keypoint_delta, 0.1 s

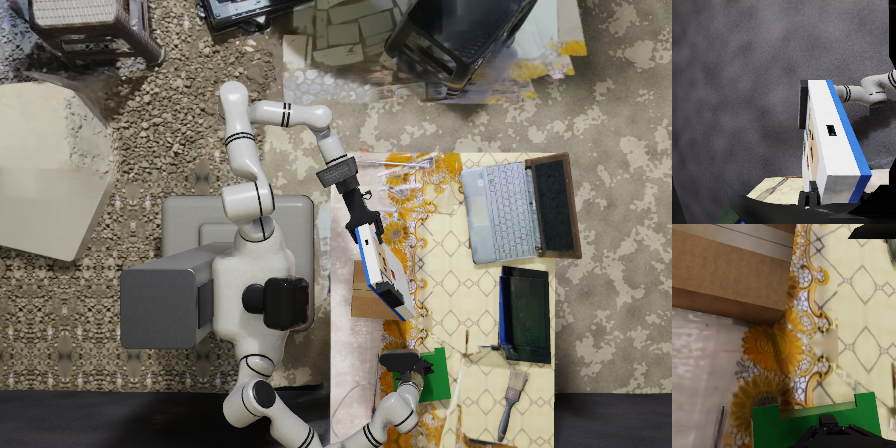R 210 1955 -420, 23 96 18, 96 -25 10, 0. L 73 1768 -88, 39 1 -92, -89 25 -38, 35. Camera 1998, -1 100 -3, 100 1 0

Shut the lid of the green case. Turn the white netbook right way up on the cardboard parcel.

R495490496484503501510497503 L501496501511479504487521494
